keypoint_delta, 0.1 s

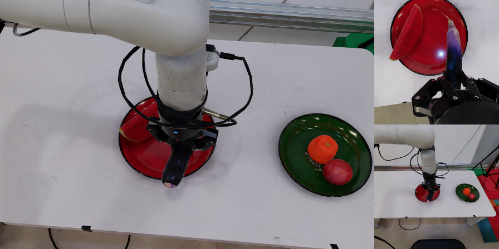R -9 662 325, 1 100 4, 97 -1 -24, 35. Camera 801, 0 87 50, 100 0 0

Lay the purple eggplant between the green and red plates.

R566502521531499493463500509
